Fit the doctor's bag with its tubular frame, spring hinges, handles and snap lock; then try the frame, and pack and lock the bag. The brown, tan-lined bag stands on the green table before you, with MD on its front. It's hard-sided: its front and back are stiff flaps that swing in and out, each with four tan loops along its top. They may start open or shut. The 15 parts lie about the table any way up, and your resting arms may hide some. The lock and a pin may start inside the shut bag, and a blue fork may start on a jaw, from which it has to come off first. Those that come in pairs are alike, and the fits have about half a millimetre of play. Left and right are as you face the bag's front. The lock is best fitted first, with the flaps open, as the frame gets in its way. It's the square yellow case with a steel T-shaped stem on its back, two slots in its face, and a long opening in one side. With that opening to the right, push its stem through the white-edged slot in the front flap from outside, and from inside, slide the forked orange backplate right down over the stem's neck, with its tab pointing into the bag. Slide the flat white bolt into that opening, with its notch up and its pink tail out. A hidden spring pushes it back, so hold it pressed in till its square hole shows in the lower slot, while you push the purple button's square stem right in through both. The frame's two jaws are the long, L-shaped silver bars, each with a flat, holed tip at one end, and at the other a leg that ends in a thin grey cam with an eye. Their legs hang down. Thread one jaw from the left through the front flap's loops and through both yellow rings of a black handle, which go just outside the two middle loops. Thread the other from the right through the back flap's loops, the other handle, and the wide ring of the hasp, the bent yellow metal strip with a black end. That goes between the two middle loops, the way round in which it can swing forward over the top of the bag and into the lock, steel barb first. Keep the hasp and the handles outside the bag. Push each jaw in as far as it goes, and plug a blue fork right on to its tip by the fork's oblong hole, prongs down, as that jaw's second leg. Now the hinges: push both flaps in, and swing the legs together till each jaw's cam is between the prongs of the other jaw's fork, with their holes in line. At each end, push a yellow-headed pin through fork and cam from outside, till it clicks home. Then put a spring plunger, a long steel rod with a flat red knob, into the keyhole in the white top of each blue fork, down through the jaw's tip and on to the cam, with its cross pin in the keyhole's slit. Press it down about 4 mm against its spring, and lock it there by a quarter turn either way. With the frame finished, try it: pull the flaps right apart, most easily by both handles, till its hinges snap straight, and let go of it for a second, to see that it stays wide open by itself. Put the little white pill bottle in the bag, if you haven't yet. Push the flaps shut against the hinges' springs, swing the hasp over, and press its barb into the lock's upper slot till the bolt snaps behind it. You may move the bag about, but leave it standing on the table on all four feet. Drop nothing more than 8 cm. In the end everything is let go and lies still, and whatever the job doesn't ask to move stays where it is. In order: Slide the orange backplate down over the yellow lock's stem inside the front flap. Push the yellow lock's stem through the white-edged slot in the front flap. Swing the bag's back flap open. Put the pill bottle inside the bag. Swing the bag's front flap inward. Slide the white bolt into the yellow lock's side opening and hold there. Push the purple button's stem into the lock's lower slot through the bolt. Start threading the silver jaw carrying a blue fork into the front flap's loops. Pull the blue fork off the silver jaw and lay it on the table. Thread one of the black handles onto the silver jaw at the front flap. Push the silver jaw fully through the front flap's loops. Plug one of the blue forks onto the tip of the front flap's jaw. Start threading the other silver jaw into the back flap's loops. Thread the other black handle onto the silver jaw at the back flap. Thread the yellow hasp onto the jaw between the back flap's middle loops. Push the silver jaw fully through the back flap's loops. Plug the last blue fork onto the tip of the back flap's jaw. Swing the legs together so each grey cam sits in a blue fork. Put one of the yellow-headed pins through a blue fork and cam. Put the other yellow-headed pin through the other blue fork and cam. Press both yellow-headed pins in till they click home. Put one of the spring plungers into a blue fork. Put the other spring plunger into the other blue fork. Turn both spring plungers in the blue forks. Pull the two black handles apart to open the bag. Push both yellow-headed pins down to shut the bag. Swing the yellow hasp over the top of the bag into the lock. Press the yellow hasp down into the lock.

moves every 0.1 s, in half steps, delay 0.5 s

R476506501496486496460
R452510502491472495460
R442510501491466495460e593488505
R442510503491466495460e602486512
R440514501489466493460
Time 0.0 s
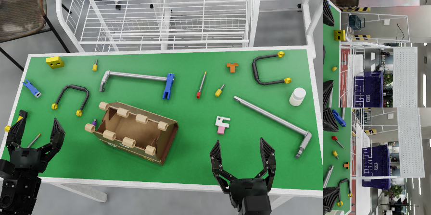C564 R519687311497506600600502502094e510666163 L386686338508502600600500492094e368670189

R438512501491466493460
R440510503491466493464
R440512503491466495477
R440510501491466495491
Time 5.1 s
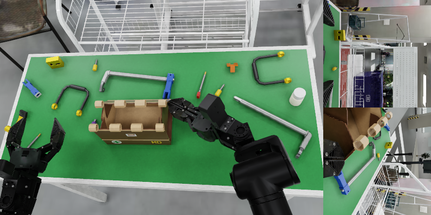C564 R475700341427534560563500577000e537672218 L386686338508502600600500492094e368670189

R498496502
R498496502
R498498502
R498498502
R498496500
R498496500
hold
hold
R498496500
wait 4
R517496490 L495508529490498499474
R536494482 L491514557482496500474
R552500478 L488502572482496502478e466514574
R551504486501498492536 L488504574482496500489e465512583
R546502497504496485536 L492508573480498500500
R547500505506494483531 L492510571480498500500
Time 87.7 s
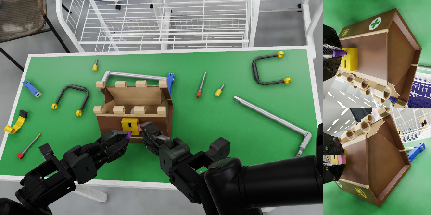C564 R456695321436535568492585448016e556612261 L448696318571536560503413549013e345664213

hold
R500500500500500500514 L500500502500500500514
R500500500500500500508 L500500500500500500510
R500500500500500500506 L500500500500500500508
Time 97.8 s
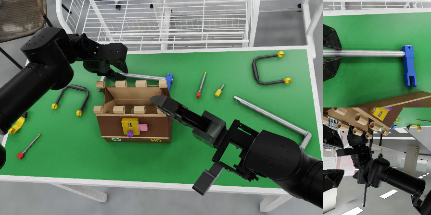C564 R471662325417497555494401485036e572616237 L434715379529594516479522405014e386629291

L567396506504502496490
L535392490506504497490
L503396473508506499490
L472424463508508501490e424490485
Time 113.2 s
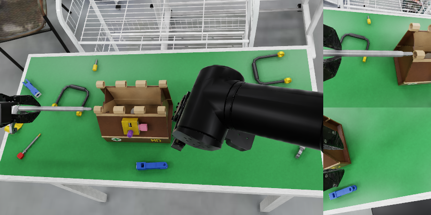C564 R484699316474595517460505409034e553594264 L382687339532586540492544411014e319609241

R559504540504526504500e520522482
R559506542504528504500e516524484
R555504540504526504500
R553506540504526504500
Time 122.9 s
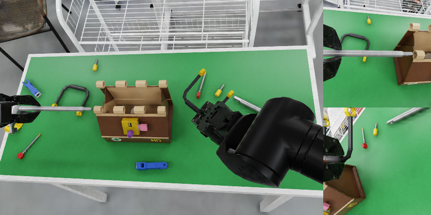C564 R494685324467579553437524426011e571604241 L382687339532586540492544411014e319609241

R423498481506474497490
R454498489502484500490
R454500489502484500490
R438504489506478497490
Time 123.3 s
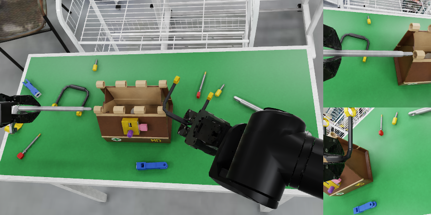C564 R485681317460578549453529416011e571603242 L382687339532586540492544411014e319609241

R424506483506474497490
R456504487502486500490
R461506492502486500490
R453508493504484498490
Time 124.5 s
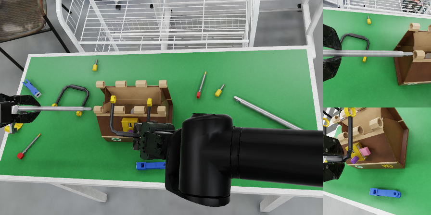C564 R454683311447577537489537408011e559605259 L382687339532586540492544411014e319609241

R496516498
R496514498
R496508498
hold
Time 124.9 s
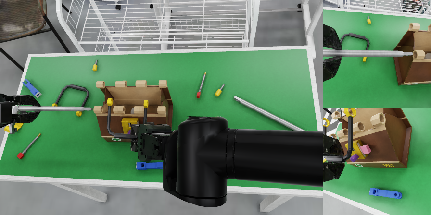C564 R452686311447576537491538408011e558607260 L382687339532586540492544411014e319609241

hold
hold
hold
hold
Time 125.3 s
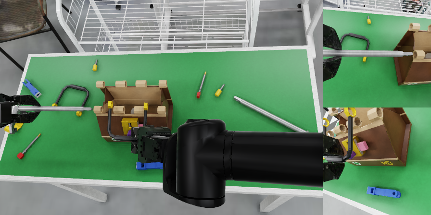C564 R452689311447576537491538408011e557608261 L382687339532586540492544411014e319609241

hold
R500500502500496500490
R502504502
R504508502
R504510500
R502512500
R502512500
R502508500
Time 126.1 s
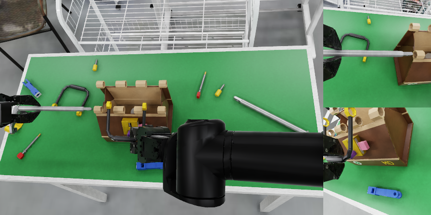C564 R452689311446576536492538408011e557608261 L382687339532586540492544411014e319609241

hold
R496502498
R494504499
R498504498499498494490
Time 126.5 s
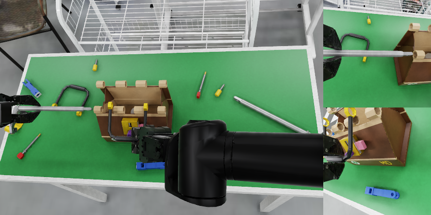C564 R452691312446576536492538408011e557609261 L382687339532586540492544411014e319609241

R502504500499498490490
R502502500499500490490
R502500500499500490490
R502504502501500494490
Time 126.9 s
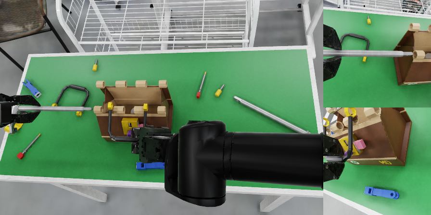C564 R451691312446576536492538408011e556609262 L382687339532586540492544411014e319609241

R502508504
R502508502
R502512498
R500514500
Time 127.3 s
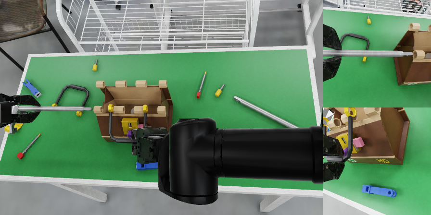C564 R452693311452580535496537407011e554608264 L382687339532586540492544411014e319609241

R502518498
R502512500
R502506498
hold
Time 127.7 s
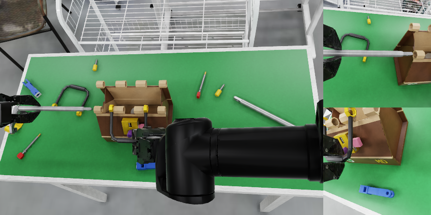C564 R452694312452580536496539408011e553609265 L382687339532586540492544411014e319609241

hold
hold
hold
hold
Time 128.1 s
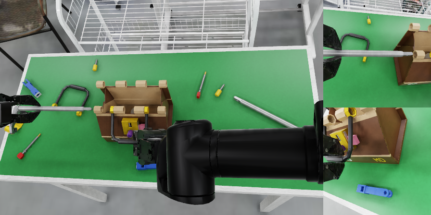C564 R452696311452580536496538408011e553610265 L382687339532586540492544411014e319609241

L502504498
L506506497498498498490
L510506497
L512504497
L514502496
L516502496
L516502498
L516500498
L516500498
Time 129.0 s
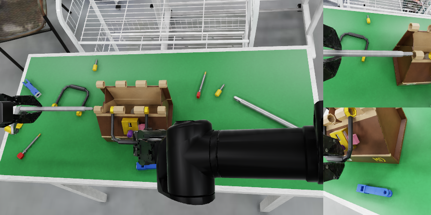C564 R452696311452580535496538408011e553610265 L383688338532586539493544410014e320610241

L516498500
L516498500
L514498500
L514498500
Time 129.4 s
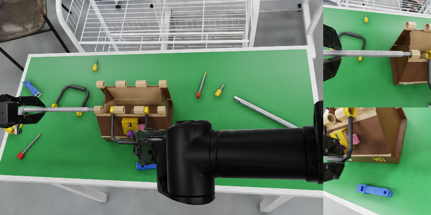C564 R452696311452580535496538408011e553610265 L386688338532586539493543410014e320610243

L516498498
L516498498
L516498500
L510498501
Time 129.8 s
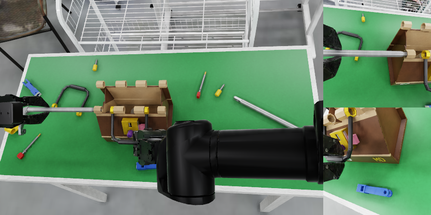C564 R452696311452580535496538408011e553610265 L389688338532586539493543410014e321611244

L504498500
hold
hold
L506498499
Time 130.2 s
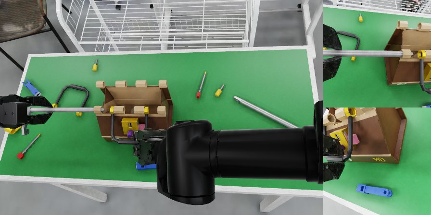C564 R452696311452580535496538408011e553610265 L391688337532586539493543410014e321612245

L512498501
L514498500
L514498500
L514498500
L514498500
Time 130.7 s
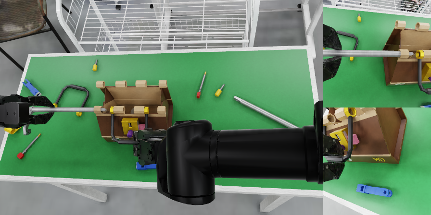C564 R452696311452580535496538408011e553610265 L392688337532586539493543410014e322612246

L514498500
L516498500
L514498498
L512498499
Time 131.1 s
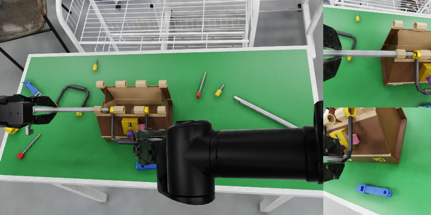C564 R452696311452580535496538408011e553610265 L395688337532586539493543410014e322613248

L518498500
L520498500
L518498498
L516498498
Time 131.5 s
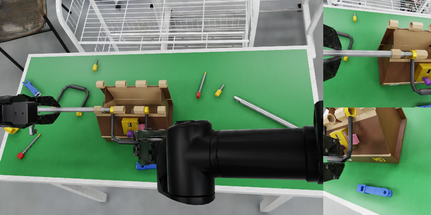C564 R452696311452580535496538408011e553610265 L397688337532586539493543410014e323614249

L516498500
L516498500
L516498498
L516498498
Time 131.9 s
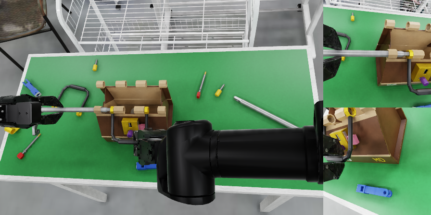C564 R452696311452580536496538408011e553610265 L399688337532586539493543410014e324614251

L516498500
L518498500
L518498498
L500500500500500500490
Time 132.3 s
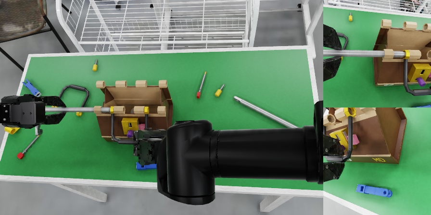C564 R452696311452580536496538408011e553610265 L402688337532586539493543410014e324615252

L500500500
hold
hold
hold
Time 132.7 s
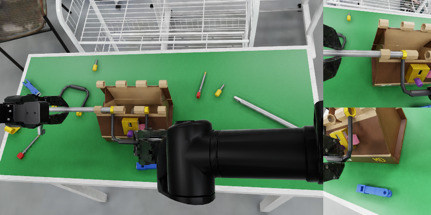C564 R452696311452580536496538408011e553610265 L404688337531586539494543410014e325616254

L504500502
L510500501
L512500499
L518498498
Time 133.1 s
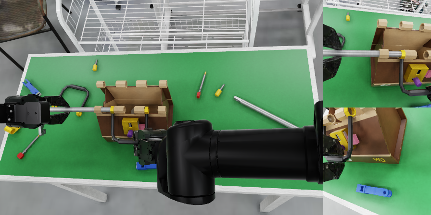C564 R452696311452580536496538408011e553610265 L404688336532586539493543410014e325616254

L500500500500500500490
L500500500
hold
hold
hold
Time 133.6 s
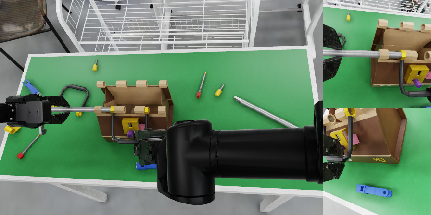C564 R452696311452580536496538408011e553610265 L404688337530587540495543410014e326616255

L496500500498500502490
L492498501
L492498501498498502490
L490498501498498502490
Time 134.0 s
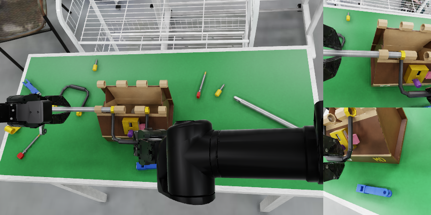C564 R452696311452580536496538408011e553610265 L404688337531587539494543410014e326616255

L492498501
L494500501
hold
hold
hold
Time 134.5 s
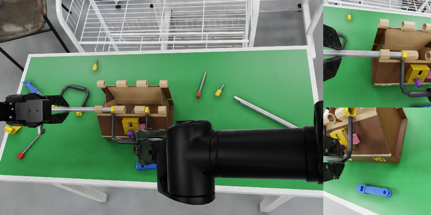C564 R452696311452580535496538408011e553610265 L403688337529588538494542409014e326616255

hold
hold
hold
L506500501
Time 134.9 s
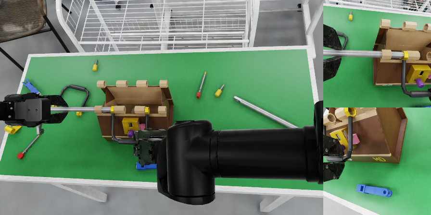C564 R452696311452580535496538408011e553610265 L403688337529588538494541409014e326616255

L512500501
L514498500
L514498498
L518498498
L514498500
L516498500498502500490
L516498500
L516498498
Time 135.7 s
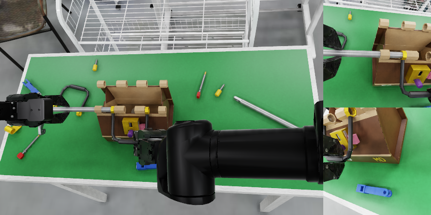C564 R452696311452580536496538408011e553610265 L404688337528588538494541409014e327616257

L520498498
L522498497
L520498498
L500500500500500500490
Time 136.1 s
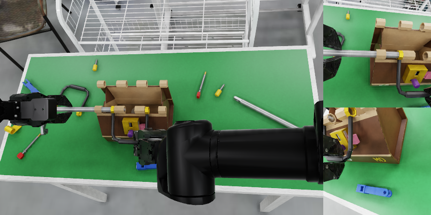C564 R452696311452580536496538408011e553610265 L406688337528588537494540409014e328617258

L500500500
hold
hold
hold
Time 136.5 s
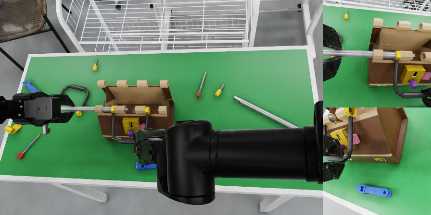C564 R452696311452580536496538408011e553610265 L408688337528588537494540409014e329618260

hold
L508500499
L514500498
L516500498
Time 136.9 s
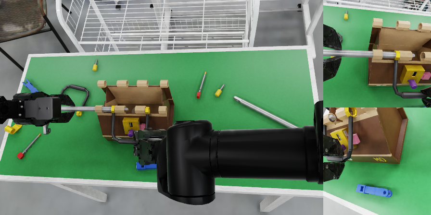C564 R452696311452580536496538408011e553610265 L408688337528589538494540409014e329618260

L520500498
L524500495
L524500495
L523500493
L521500494
L519500494
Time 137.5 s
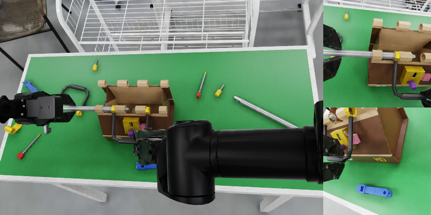C564 R452696311452580536496538408011e553610265 L409688337526589538495540409014e330618261

L520500496
L520500496
L518500496
L511500495
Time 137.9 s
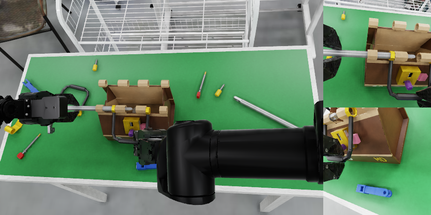C564 R452696311452580536496538408011e553610265 L412688337527589538495541409014e332619263

L506500495
L504500498
hold
hold
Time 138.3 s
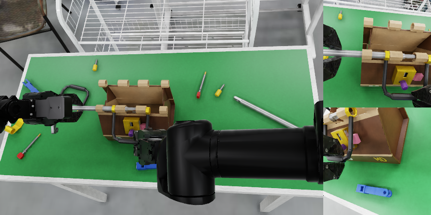C564 R452696311452580536496538408011e553610265 L415688337527589538495541409014e333620265

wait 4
L502500498500500500520
L502500500500500500520
L502500500500500500518
L498500502500500500508
L496500502
